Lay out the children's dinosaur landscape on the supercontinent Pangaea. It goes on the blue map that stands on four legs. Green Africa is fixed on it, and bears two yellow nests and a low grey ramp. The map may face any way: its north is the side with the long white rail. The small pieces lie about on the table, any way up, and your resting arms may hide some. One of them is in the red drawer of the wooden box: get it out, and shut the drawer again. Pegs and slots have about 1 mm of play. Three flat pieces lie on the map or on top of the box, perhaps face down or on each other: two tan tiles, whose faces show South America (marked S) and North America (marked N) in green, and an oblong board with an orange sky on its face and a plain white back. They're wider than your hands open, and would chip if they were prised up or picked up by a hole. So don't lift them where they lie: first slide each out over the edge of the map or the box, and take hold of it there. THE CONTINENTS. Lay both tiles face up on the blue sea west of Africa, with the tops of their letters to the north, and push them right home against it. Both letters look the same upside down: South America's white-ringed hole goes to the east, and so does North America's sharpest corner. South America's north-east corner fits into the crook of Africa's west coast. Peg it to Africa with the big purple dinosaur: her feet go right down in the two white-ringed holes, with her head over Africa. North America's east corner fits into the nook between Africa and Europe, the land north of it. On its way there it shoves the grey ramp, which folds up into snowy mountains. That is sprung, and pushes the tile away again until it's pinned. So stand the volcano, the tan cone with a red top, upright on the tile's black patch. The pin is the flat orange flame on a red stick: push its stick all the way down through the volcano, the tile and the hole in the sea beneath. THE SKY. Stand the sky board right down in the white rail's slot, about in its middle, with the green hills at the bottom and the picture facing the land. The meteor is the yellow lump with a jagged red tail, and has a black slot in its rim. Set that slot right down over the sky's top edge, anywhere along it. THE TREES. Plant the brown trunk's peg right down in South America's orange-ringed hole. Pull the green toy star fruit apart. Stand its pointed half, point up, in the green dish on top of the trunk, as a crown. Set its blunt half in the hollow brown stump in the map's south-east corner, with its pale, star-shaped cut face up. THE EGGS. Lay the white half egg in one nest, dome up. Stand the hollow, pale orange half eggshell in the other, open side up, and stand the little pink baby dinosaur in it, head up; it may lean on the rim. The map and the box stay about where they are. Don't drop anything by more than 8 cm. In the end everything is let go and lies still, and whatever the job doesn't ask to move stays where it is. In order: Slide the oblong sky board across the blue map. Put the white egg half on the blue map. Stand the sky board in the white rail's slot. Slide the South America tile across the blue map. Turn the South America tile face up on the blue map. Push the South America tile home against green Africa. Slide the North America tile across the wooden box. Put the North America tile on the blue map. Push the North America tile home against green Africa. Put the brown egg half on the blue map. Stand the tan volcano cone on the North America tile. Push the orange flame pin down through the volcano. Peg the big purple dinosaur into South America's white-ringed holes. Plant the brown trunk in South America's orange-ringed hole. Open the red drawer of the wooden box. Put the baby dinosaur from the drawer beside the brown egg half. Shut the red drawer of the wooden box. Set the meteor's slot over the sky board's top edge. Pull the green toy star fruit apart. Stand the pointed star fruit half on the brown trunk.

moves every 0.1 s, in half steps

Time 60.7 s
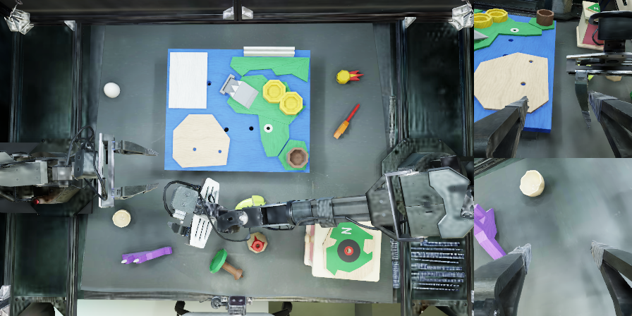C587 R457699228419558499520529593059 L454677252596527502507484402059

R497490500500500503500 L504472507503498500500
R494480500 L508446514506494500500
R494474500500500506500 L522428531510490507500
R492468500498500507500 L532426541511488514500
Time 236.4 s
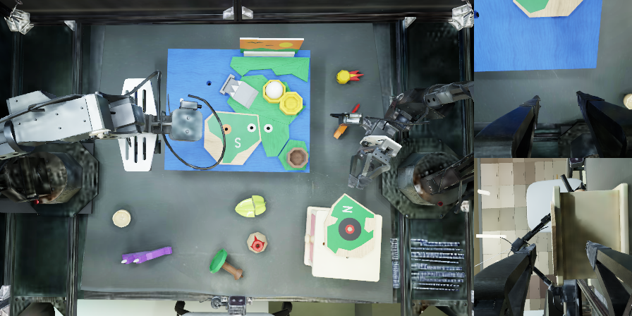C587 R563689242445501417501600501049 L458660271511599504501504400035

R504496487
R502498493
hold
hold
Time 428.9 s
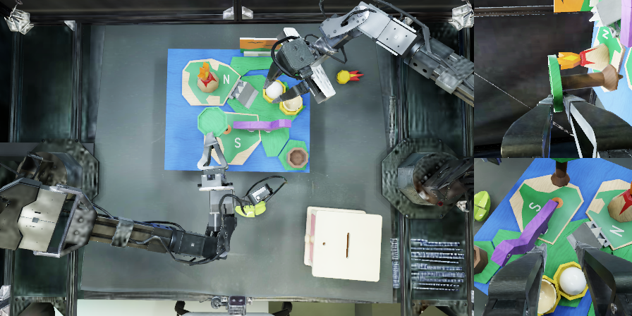C587 R513669291434563459448502586027 L484665270498507600503600493006

R504512499496504504500 L521528502507504507495
R504512501496504504500 L520524500506502506495
R504512501496502504500 L520524500504502507495
R506510500496502504500 L518522502504502507495
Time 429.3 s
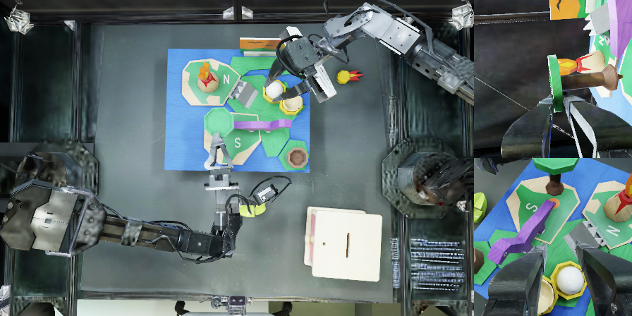C587 R513670292432561460449500586027 L487668270499506600500600494006

R506512500494504503500 L517522503506502506495
R503512497 L513520502504502504495
R503512497 L508518500
R503510494 L506514500
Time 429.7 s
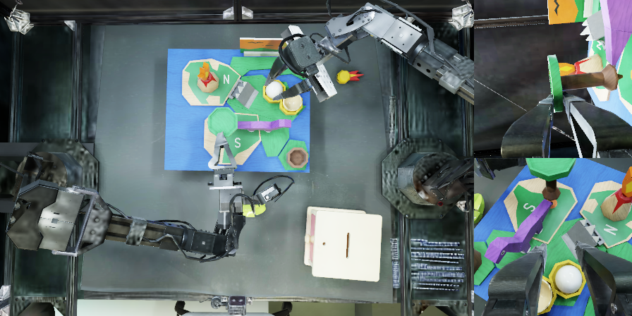C587 R513670292430560461451499587027 L489669271500505600500600495006

R503510494 L504514501
R503510494 L503512500
R503510494 L503514500
R501508496 L503510500
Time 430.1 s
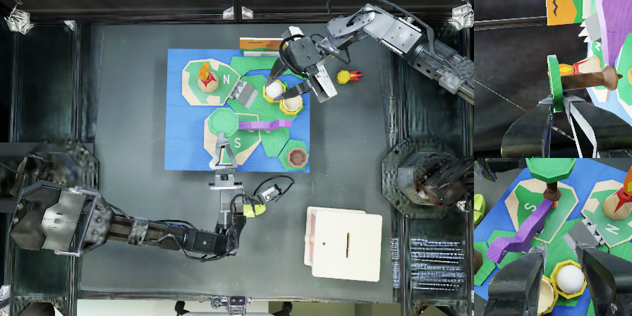C587 R514670292430559460451500587027 L489670271500504600499600496006

R501506496 L501506499
R500504497
R501504499
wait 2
L500506500496500501495
L499512499493500501495
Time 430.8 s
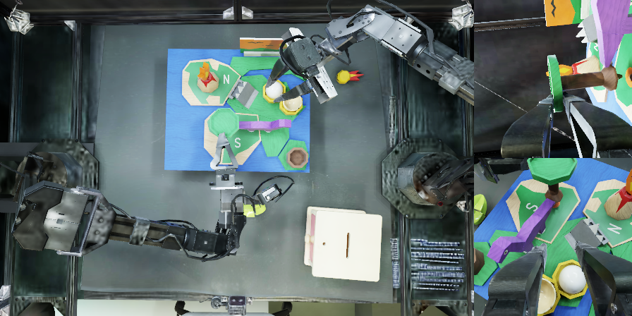C587 R514671291430559460451501587027 L490671271500505600498600495006

L499510499493500501495
L499506499
hold
hold
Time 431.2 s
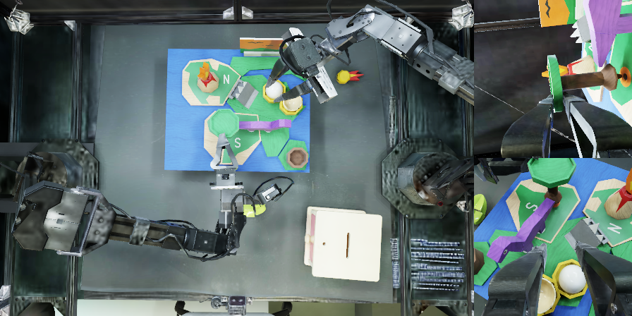C587 R514671292430559460451501587027 L490672271500507600498600493006

hold
L500500500
L500502500
hold
L500504500
L500506500
L499506499
L500508500
L499510501
L500512500
L499514501
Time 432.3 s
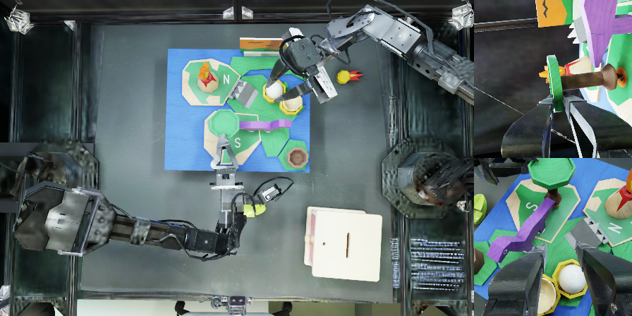C587 R514671292430559460451501587027 L490673271500508600498600492006

L499516501
L497518500
L497520500
L497520500
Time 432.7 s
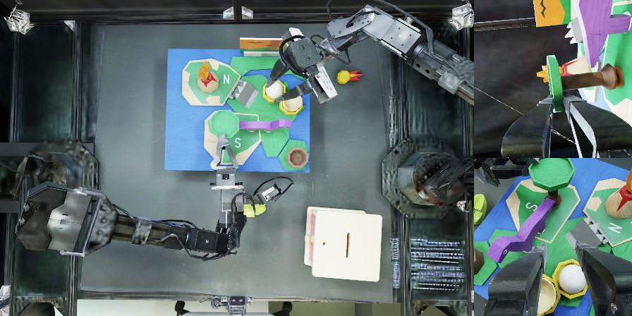C587 R514671292430559460451502587027 L489674270500507600498600493006

L500500500500500500495
L500500500
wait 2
L500502500
L500506500
L500508500
L500512500
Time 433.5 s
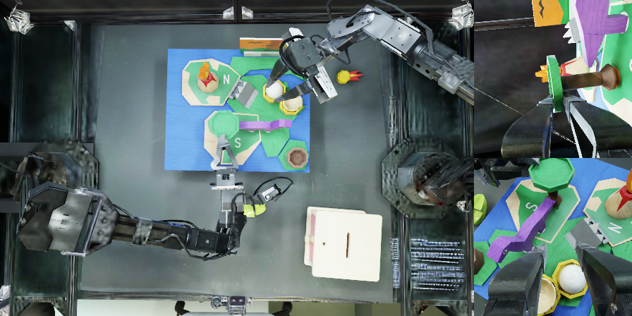C587 R514671292430559460451502587027 L489675270500508600498600492006

L500514500
L500516500
L500514500
L500510500
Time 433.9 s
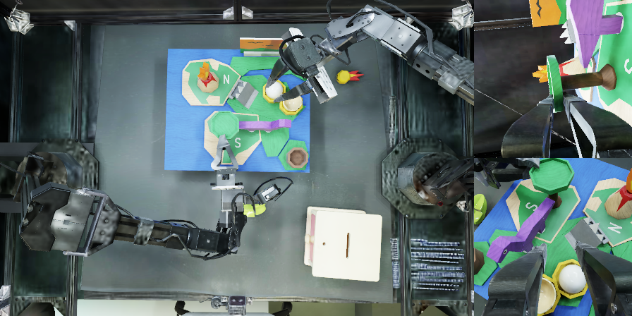C587 R514671292430559460451502587027 L489676270500508600499600492006

L500508500
L500508500
L500508500
L500506500
L500506500
L500504500
L500504500500500500519
L500504500501500501519
L499504501501500501514
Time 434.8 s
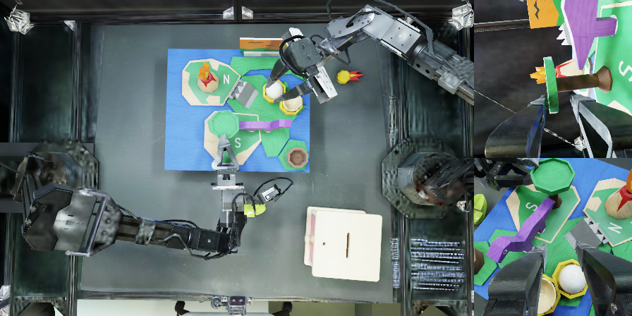C587 R514671292430559460451502587027 L490677270500508600499600492022

hold
L497496500
L497496500
L500496500
L502492487
L500488475
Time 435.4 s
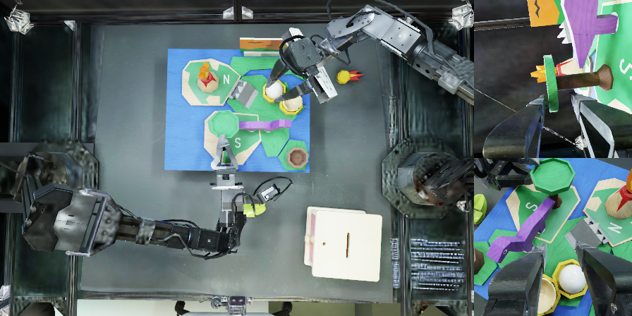C587 R514671292430559460451502587027 L489677270500507600498600493023

L502486462
L506486455
L505490462
L505494470
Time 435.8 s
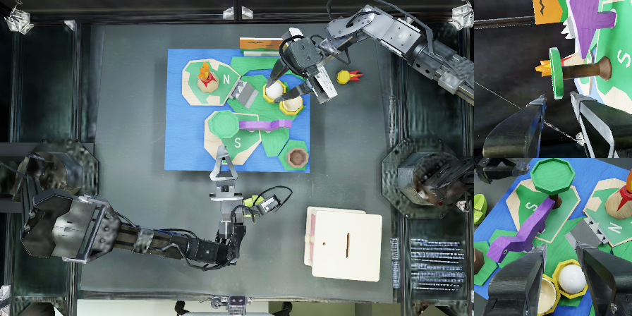C587 R514671292430559460451502587027 L489675264500506600499600494023

L505496476
L505498476
L506496475
L505496476
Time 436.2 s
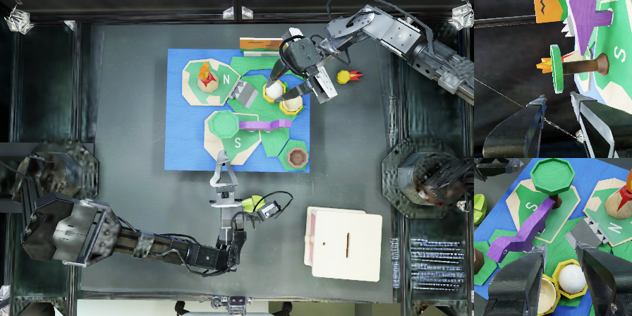C587 R514671292430559460451502587027 L489674261500506600499600494023

L505496476
L505498479
L504500485
L504500490
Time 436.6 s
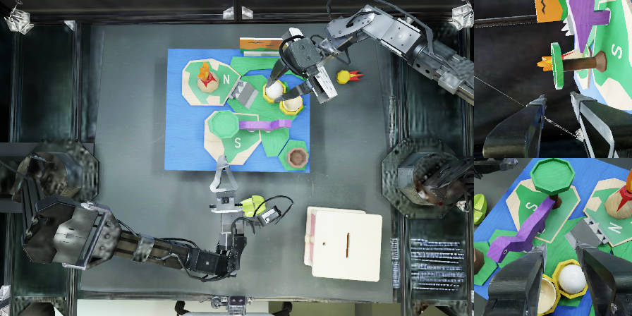C587 R514671292430559460451502587027 L489674259500506600499600494023

L503500494
L504500493
L504500493
L504500493
L503500494
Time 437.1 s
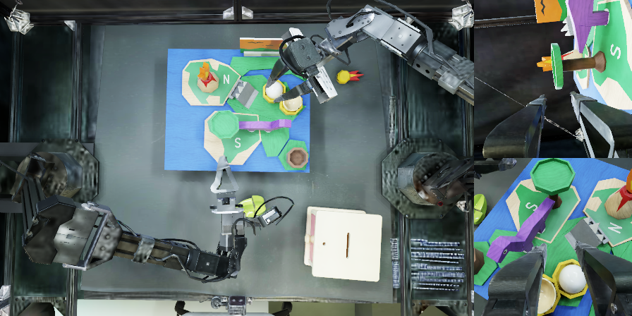C587 R514671292430559460451502587027 L490674259500507600498600493023

hold
hold
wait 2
L503506500492500500500
L506514500483500500500
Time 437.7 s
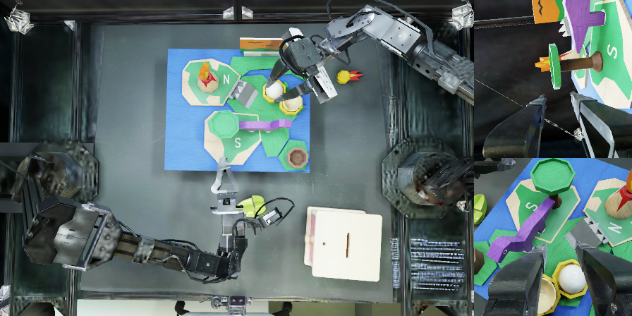C587 R514671292430559460451502587027 L490675258500510600498600490023

L513524499472502500500
L517526497463504497500
L521526493458506494500
L524522488453506492500
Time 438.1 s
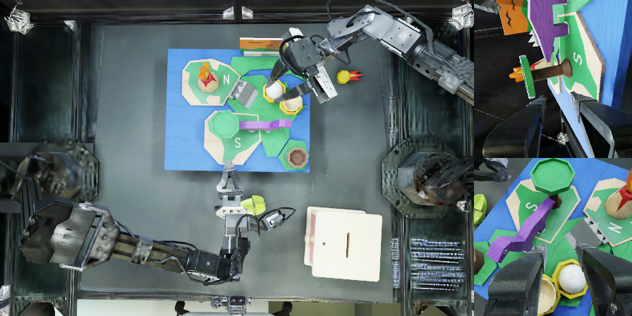C587 R514671292430559460451502587027 L493682256503530595496595470023

L527518485452506491500
L530516482453506489500
L533514476454506487507
L534512472454508487507
